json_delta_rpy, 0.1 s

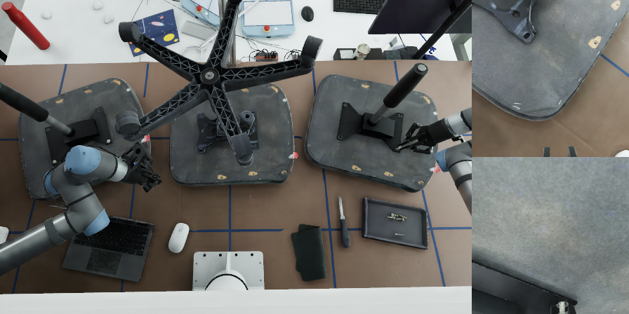R 506 -700 95, -10 53 -84, -97 -25 -4, 13. L 375 257 157, 4 -40 -92, -81 -55 21, 21. Camera 124 -29 1131, 32 0 -95, -2 -100 0

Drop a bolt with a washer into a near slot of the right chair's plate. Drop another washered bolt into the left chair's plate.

{"right": {"grip": 0.00}}
